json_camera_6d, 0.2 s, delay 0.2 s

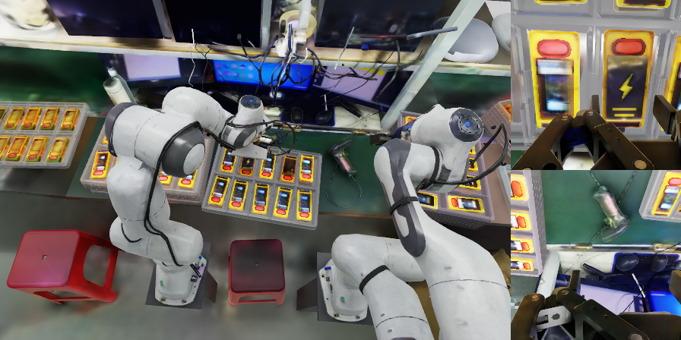R 415 -83 911, 1 2 100, -100 -6 1, 88. L -23 -60 1237, -2 47 88, -99 -13 5, 58. Camera 1152, 2 -47 -88
{"right": {"position": [0.415, -0.083, 0.911], "rotation": [-0.063, 0.998, -0.016, -0.998, -0.063, 0.015], "gripper": 0.088}, "left": {"position": [-0.023, -0.060, 1.237], "rotation": [-0.137, 0.872, -0.470, -0.990, -0.129, 0.048], "gripper": 0.058}}

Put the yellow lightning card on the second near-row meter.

{"right": {"position": [0.415, -0.083, 0.911], "rotation": [-0.063, 0.998, -0.016, -0.998, -0.063, 0.015], "gripper": 0.088}, "left": {"position": [-0.025, -0.059, 1.241], "rotation": [-0.137, 0.872, -0.469, -0.990, -0.130, 0.047], "gripper": 0.058}}
